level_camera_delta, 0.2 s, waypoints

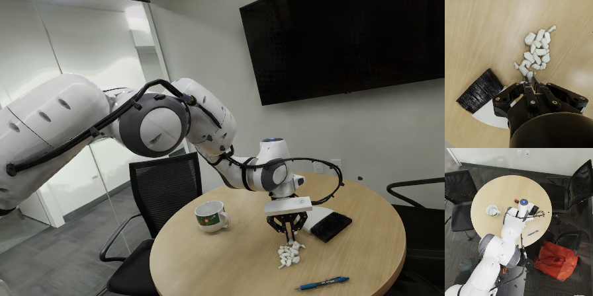R 107 545 751, 0 100 0, -99 0 15, 14. Camera 560, -6 25 97, 97 23 0

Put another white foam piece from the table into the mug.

R493474504500503500486
